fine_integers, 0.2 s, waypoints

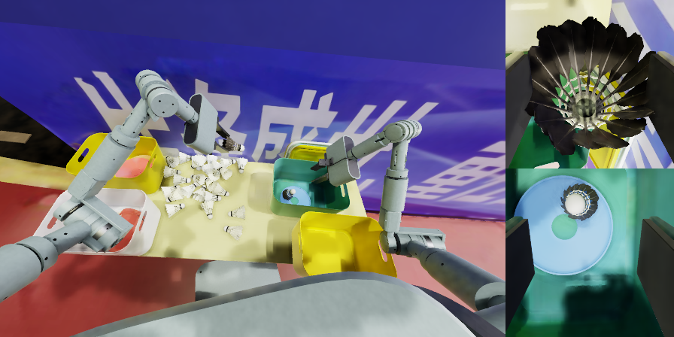R 460 -366 260, 18 27 -95, 96 -27 10, 51. L 590 -17 360, 18 -44 -88, 94 -20 29, 54. Base. Head -11 58. Camera 170 -13 850, 51 -15 -85, -18 -98 6
45964,-36627,25955,-23818,-18260,-4682,5059,59036,-1662,35951,21182,16040,-1789,5400,0,0,0,-1927,10126

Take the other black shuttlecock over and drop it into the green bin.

54240,-17102,32383,-17142,-16886,-11931,4956,59029,-1637,35956,21146,16101,-1794,5352,0,0,-13,-1921,10075
